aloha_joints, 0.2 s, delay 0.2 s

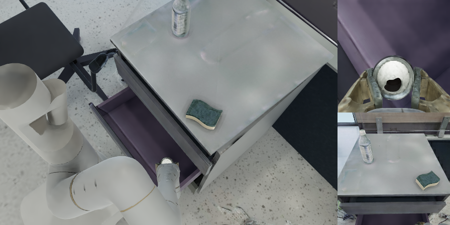R joints -37 35 42 132 28 3 -87, 285 -190 -363, 30 40 -87, 80 -59 1, 69. Camera 72 -465 947, 26 33 -91, 78 -63 0
[-0.654, 0.611, 0.734, 2.304, 0.496, 0.058, -1.512, 0.41]

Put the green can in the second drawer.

[-0.644, 0.679, 0.721, 2.293, 0.477, 0.017, -1.526, 0.17]
